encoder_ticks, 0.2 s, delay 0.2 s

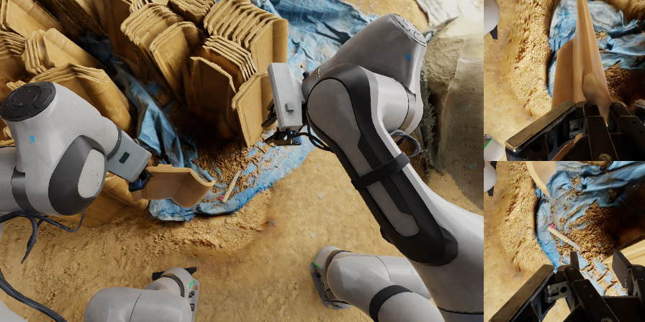R joints -8 -29 19 -124 38 99 92, 393 -70 454, 0 49 -87, 100 2 2, 42. L joints -14 -38 6 -134 -1 95 72, 338 253 410, -3 -6 -100, 99 14 -3, 9. Camera 148 30 1015, 30 -4 -95, -13 -99 0
1955,1718,2263,633,2478,3179,3091,42,1885,1614,2118,528,2041,3126,2873,9

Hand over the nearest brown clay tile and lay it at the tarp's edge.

1947,1726,2271,649,2486,3177,3116,42,1814,1741,2034,648,1946,3182,2802,0
